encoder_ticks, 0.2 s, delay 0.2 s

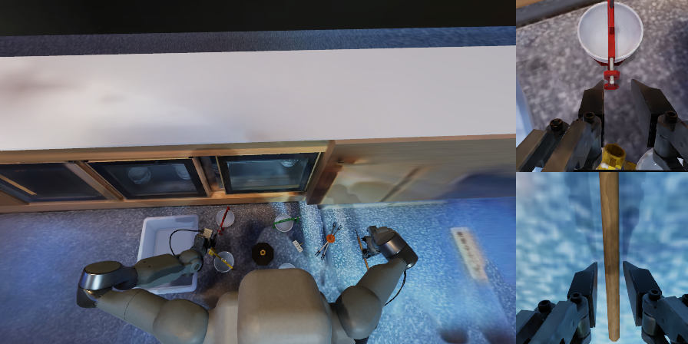R joints -4 42 -116 38 108 -30 -27, 284 -609 14, -17 -1 -98, 7 -100 0, 22. L joints -4 -22 95 -108 -83 -6 -27, 417 256 184, 61 -21 -77, -33 -94 0, 22. Camera 37 43 1508, 50 -3 -87, -5 -100 1
2007,2521,724,2477,3279,1712,1740,22,2004,1796,3134,819,1107,1980,1741,22

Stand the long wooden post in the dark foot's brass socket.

2006,2521,724,2477,3279,1712,1740,20,2004,1796,3134,819,1107,1980,1741,23
